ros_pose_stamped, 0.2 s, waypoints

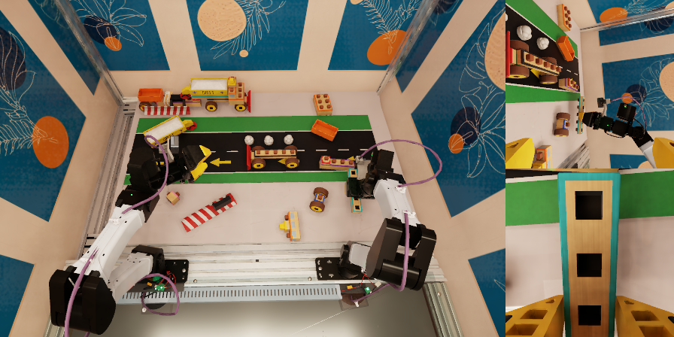R 251 -364 62, 36 0 -93, -5 -100 -2, 31. L 272 136 243, 54 -82 -19, -7 -26 96, 77. Camera -166 -1 943, 50 -1 -87, -1 -100 0
right_pose: {position: {x: 0.2507, y: -0.3637, z: 0.0617}, orientation: {x: -0.982, y: 0.027, z: -0.184, w: 0.007}}
right_gripper: {position: 0.0310}
left_pose: {position: {x: 0.2718, y: 0.1356, z: 0.2433}, orientation: {x: 0.757, y: 0.145, z: 0.242, w: 0.590}}
left_gripper: {position: 0.0771}

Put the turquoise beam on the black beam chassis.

right_pose: {position: {x: 0.2879, y: -0.3502, z: 0.0955}, orientation: {x: -0.957, y: 0.051, z: -0.283, w: 0.024}}
right_gripper: {position: 0.0000}
left_pose: {position: {x: 0.2697, y: 0.1437, z: 0.2416}, orientation: {x: 0.760, y: 0.160, z: 0.243, w: 0.582}}
left_gripper: {position: 0.0781}
